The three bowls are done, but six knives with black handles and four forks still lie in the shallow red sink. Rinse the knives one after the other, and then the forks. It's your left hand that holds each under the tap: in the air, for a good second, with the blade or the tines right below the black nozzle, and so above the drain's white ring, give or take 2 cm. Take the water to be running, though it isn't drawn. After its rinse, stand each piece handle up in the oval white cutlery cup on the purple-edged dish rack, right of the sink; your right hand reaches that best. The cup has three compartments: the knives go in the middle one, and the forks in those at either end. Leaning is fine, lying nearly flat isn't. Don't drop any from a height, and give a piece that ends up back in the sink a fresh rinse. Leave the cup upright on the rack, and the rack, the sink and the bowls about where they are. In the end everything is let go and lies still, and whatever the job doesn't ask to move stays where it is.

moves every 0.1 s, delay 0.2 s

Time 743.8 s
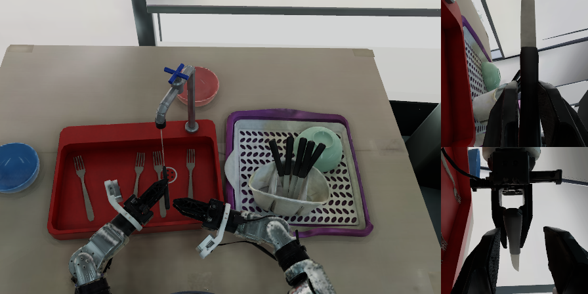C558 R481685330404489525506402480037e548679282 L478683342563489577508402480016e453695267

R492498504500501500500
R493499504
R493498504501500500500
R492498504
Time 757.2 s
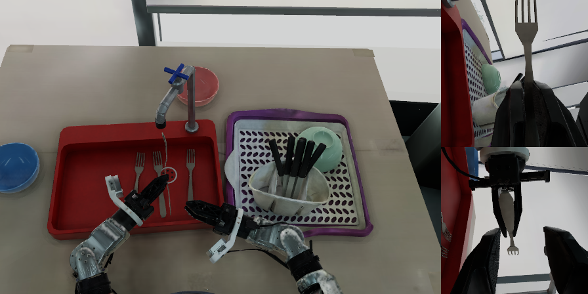C558 R487683328405488528508402484038e553680277 L478682345563490577509402480009e453694269

R490505504
R492502504
R493500504500500500500
R492499504
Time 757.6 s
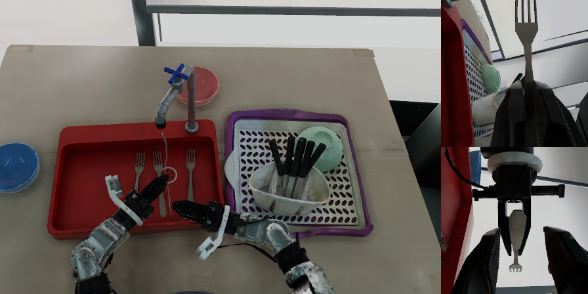C558 R481685328404489525506402480038e549680281 L478682345563490577509402480009e453694269

R493499504
R493499503
R493499504501501501500
R495499504
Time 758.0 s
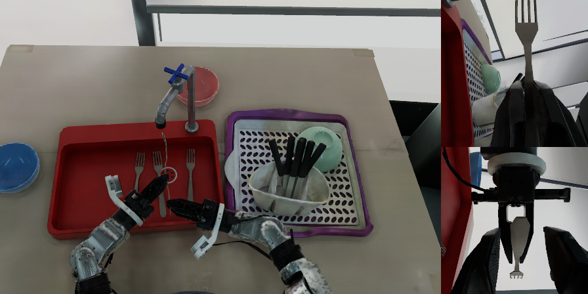C558 R478685329403490524505402480038e547679282 L478682345563490577509402480009e453694269

R498499503
R500499502
R500498502499501501462
R500498502499501501462
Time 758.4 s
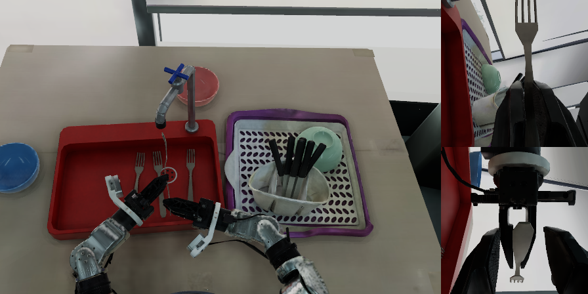C558 R476685330403490524505402479038e545679283 L478682345563490577509402480009e453694269

R500498502499501501476
R500498501500500502487
R500498501500500502487
R501498501500500501487
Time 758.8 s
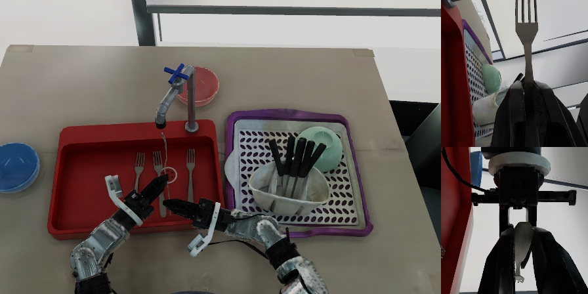C558 R476685330403490524505402479014e545679283 L478682345563490577509402480009e453694269

hold
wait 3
L501500500500500499528
L500500500500500500528
L500501500500500500520
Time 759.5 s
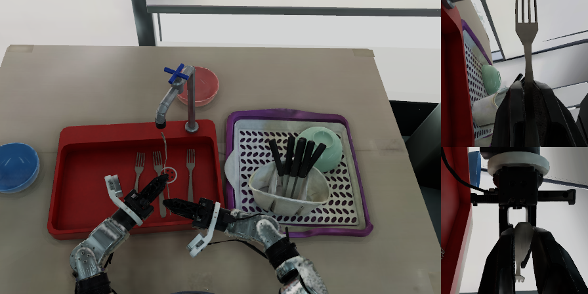C558 R476685330404489524506402480014e545679283 L478682345563490577509402480009e453694269

hold
hold
L499502501
L499502501
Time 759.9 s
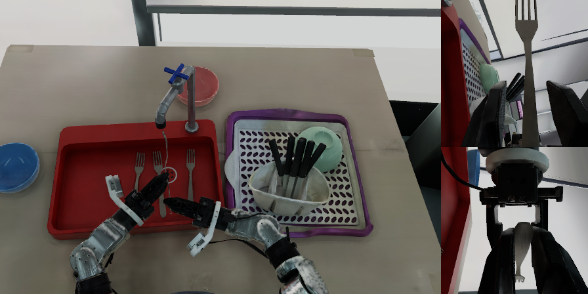C558 R477685330404489525506402479014e545679283 L478682345563489577508402479034e453694269

R507495498494502504490
R516490497489504507490
R524483498484505511490 L498504501499500505500
R526478498483505513490 L495507502499500510500
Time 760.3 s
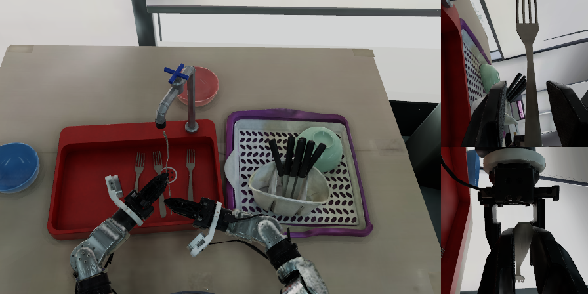C558 R478684330404488526508402483014e546680282 L478682345563489577508402480034e453694269

R526477498482505515490 L493510502498500515500
R527477499481505515490 L493512503498500517500
R527477500481505514490 L492513503498499518500
R528478501481506514490 L492512503498499519500
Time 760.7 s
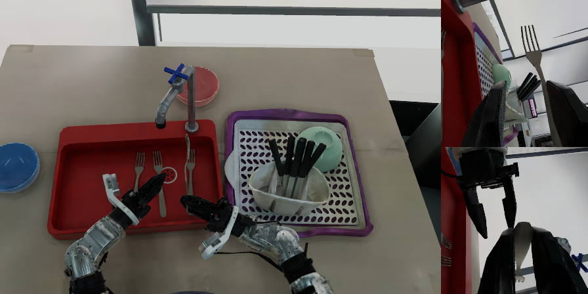C558 R487679329409482536521402503014e552683275 L476685345564498577520404481034e450693269

R528479501481506514490 L491511503498499519500
R527479501481506514490 L491511504498500519500
R527480502481505514490 L490512504498500519500
R527482501480505514490 L489512505497499518500
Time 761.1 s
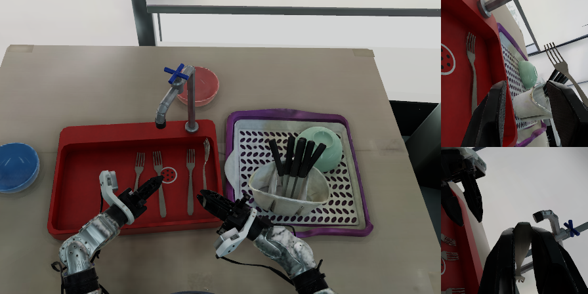C558 R496672330415477548537410523014e557684269 L473689346562514577541410484034e447691271

R527482502480505514490 L489513505497499518500
R527483502480505513490 L488512505497499518500
R527483502480505513490 L487512505497499519500
R527485502480505513490 L487512506497498519500
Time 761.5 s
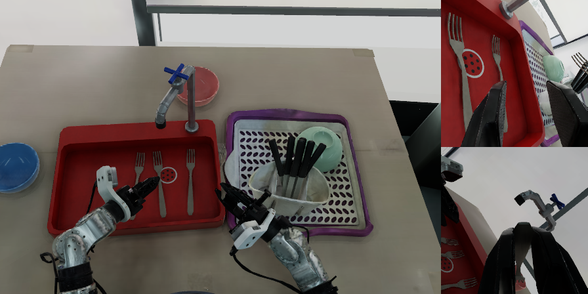C558 R504666330421476557551422538014e561684264 L470692348558528577557419486034e444689272

R527485503480505513490 L487511506497498519500
R528486503480505513490 L486511507497498519500
R529487504480506512490 L485510507497498518489
R531487504480507512490 L484511507497498518489
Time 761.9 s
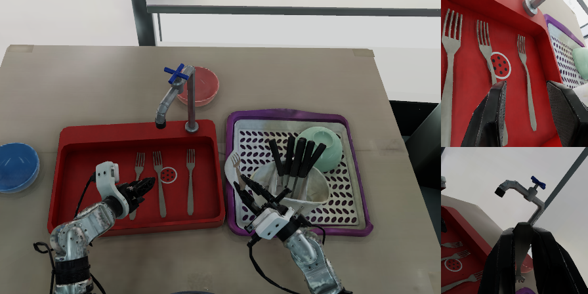C558 R514659331430480568566445551014e566681259 L466697349548544576576436489034e442686275

R533488505480508511490 L485510507497498519493
R535489505479509511490 L486510507496498519500
R537490506480511510490 L487510506496498519500
R539491507480512509490 L487509505497497519500
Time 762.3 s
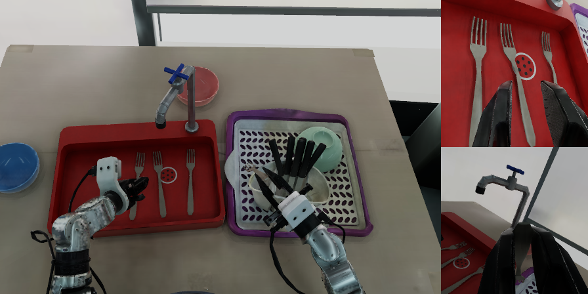C558 R523654333436486576575465556014e570676258 L462700351539555574586450491025e441683277

R543492509481514507490 L488509504497497519500
R546492510481516506490 L490508504497498519500
R548495511481518505490 L492508503497498518500
R547497511483518503490 L492509503497498518500
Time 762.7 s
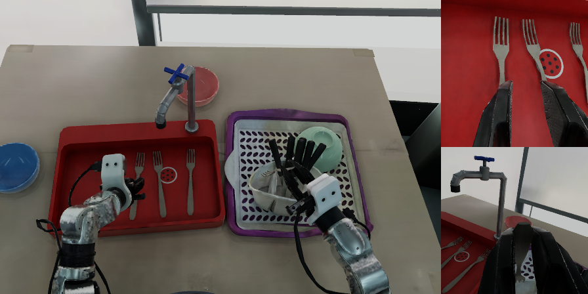C558 R536650335449501586585487551014e574668258 L459704353523566572596473495024e442680280

R535500508488514502490 L494505502498498513500
R531502508490513501490 L495502502499498510500
R530502508491512499490 L496501502499498508500
R531502508491512498490 L497500502500498508500
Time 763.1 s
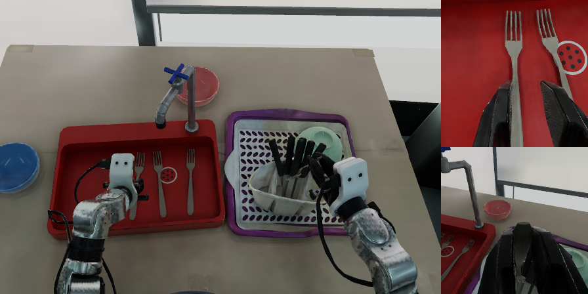C558 R547648338463514592593497538014e576661259 L458707353511571569599490495024e443679282

R527505506492511499490 L496500502500498507500
R519504504495508499490 L497499502500499504500
R517504504496506499490 L497497502
R516503504496506498490 L497497502
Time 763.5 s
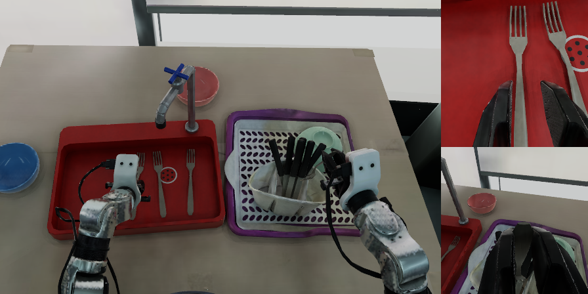C558 R555647341474523594596498527014e576655261 L457708353503573568600499496024e445679283

R518502504496507498490 L497496502
R517503503496507498490 L497496502
R517504503496507499490 L497497502
R517503503497507498490 L498497502
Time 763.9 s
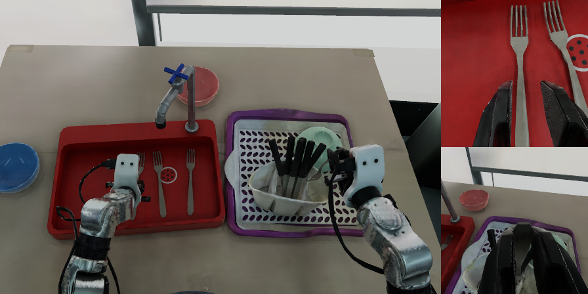C558 R558647342479526594597498523014e576653261 L457708353503573568600500496024e445678283

R516502503497506498490 L499498501
R513502502498504499490
R511502501499504499490
R509502500499503500490
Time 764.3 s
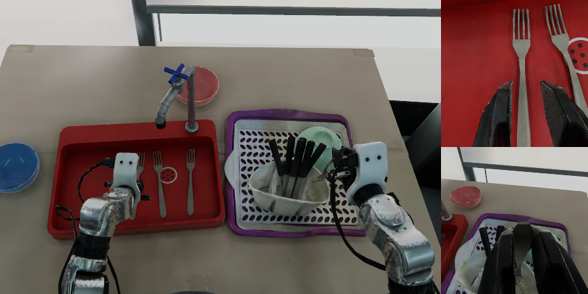C558 R560648343483529594598497519014e576652262 L456708354502573568600500497024e445678283

R508501500
R508501500
R508500500
R507499500
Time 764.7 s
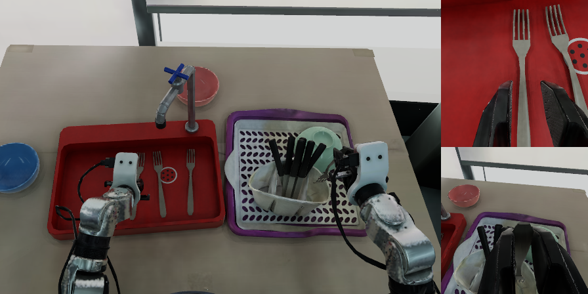C558 R561648343484530594598497518014e576652262 L456707354502573568600500497024e445678283

R505499500
R503499500
hold
hold
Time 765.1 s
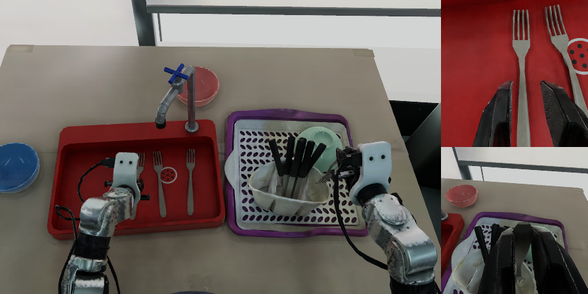C558 R562648343485530594599498516014e576652262 L456707354502573568600500497024e445678283

hold
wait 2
R500509504496503500490 L499508499
R501518509492507501490 L498516499
R501532514486510503490 L498522499
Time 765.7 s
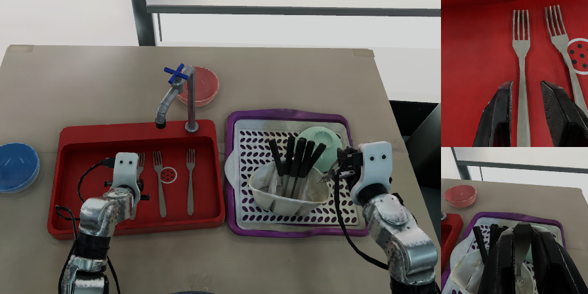C558 R563648343486530594599497515014e576652263 L456708354502573568600500497024e445678283

R500544516481511504490 L498524500
R501549517479512504490 L499521500
R501550517478511503490 L500516501
R500537511484507502490 L500510500
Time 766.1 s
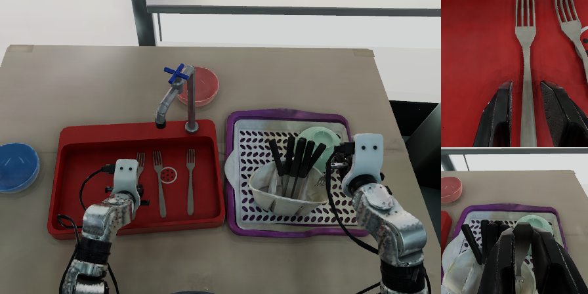C558 R564655348497542591600501503014e573652269 L456714353502573568600499498024e445680281

R501533511485506501490 L500505500
R502533513485507500490 L500503499
R498532514486506501490 L500503499
R501529510487505500490 L500503499
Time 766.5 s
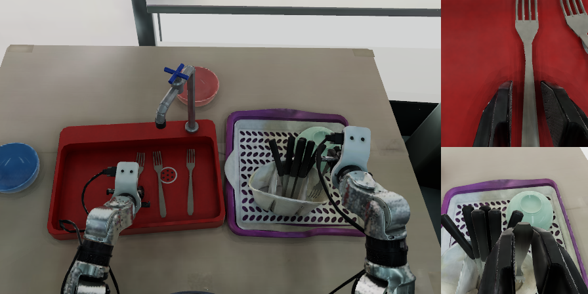C558 R565666352504556583600504493014e569653276 L456717353502572569600499498024e445681281

R501517505492503499525 L500503499500501501476
R498509502496500499525 L500503499499501501476
R496504501499498499519 L498503498499500501488
R494501501 L498503498499500501492
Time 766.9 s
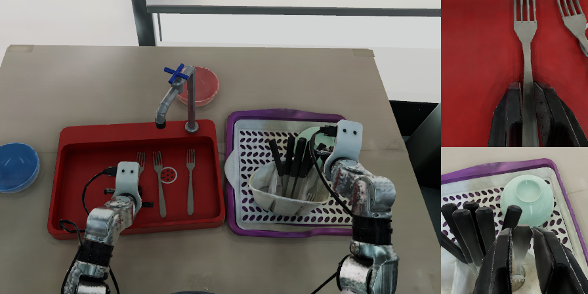C558 R566674356509567574599504484026e564651283 L456717354503572569600499497011e445681281

R495500501 L499503498499500500492
R495500501 L499503498499500500492
R495500501 L498503498
R493494493504496497500 L499494498500500494492
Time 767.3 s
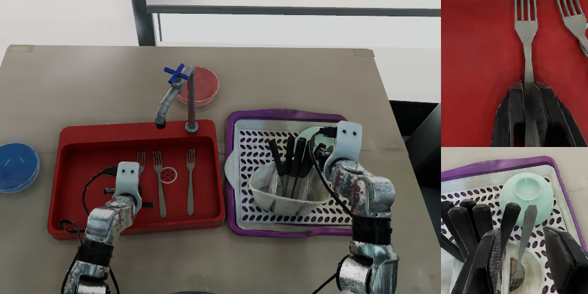C558 R566675356509568573599504485037e564651283 L456717354503572569600500497009e445681281

R492488485508493495500 L500485498500500487492
R487481480513489493500 L503476498501499480492
R482476480517486492500 L508468501504500475492
R478477483519485491500 L511464503506500474492
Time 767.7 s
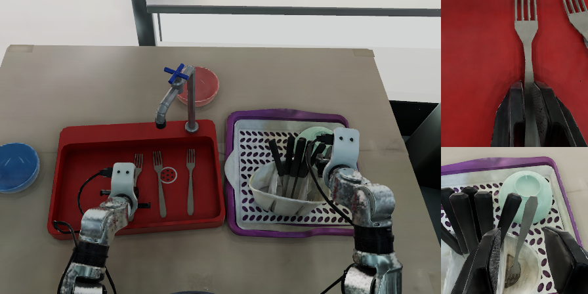C558 R565675352509565576599498490037e567654279 L455716352506573568600493498009e443681280

R478477485519485491500 L510464502506500474492
R478480487519485491500 L513467500506500473492
R480480488519486490500 L513468500506500473492
R480482489520486490500 L515469499507500474492
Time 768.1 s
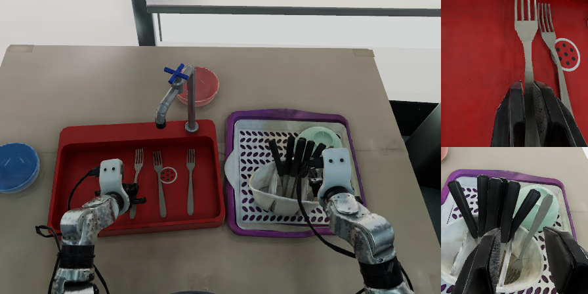C558 R558672345500550586599489507037e573658268 L457708351525567570594467498009e441681279

R480482490520486490500 L517471498507501474492
R481483491520486490500 L518473497507501474492
R480484492520487489500 L518473497507500473492
R480487492519487489500 L518473496508500473492
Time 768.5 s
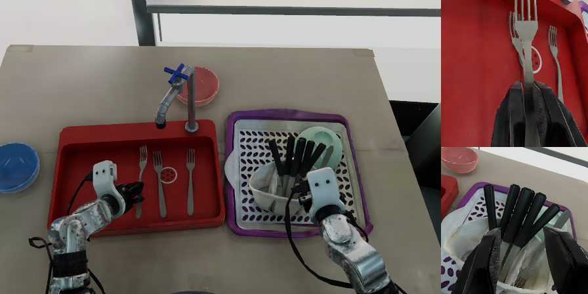C558 R551670340488534593595476521037e576662259 L461703349542555572581442497009e441684276

R479490492519487489500 L518472496508500474492
R479493492518486489500 L516470498509500474492
R478495492517486489500 L516469498509500474492
R478498492517486489500 L515470498509500474492
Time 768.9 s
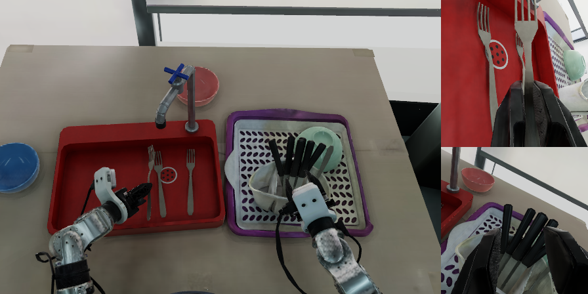C558 R543667337475516595587460530037e576665254 L467698347555538574562421495009e443688273

R478500491517487489500 L515469497509500474492
R479502491516487489500 L514469498509500474492
R479504492515487488500 L514469498509500474492
R478506492515487488500 L512470498508500476492
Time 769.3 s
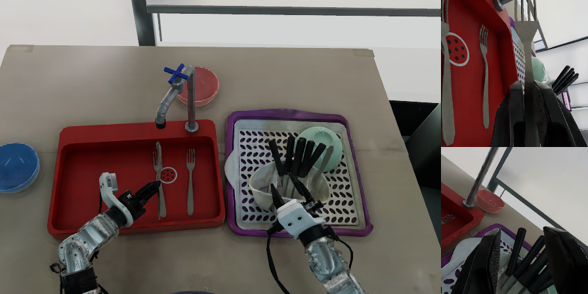C558 R535666335459501591575444534037e575668252 L473692345563516576537408489009e447692270

R478507492515487488500 L511472497508500478492
R477508492515487488500 L506478499506500485492
R477509492515487488500 L502484500505500492492
R476511492515487489500 L500488501503500496492
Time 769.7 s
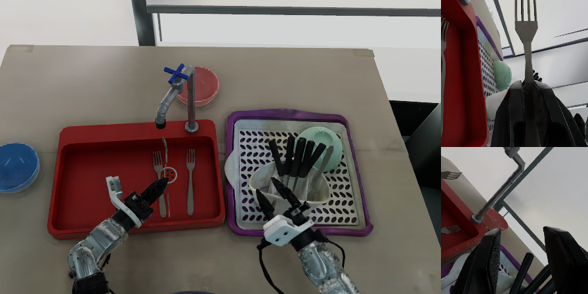C558 R526666332444490583562428533037e573672253 L478686345564496577513402483009e452694269

R476513493515487489500 L500490501503500497492
R476514493515488488500 L500490501503500497492
R476515494515488488500 L501490501503500498492
R476517494515489488500 L501491500502500498492
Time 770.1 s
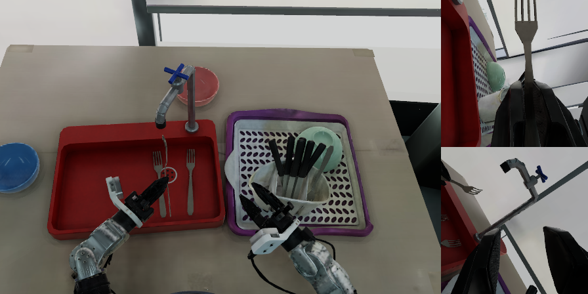C558 R518668330432483571549417527037e571675256 L478685344564493577510402482009e453694269

R475518495515489489500 L501494500
R475521496514489488500 L501497500
R474523497514489488500
R472525498515490488500
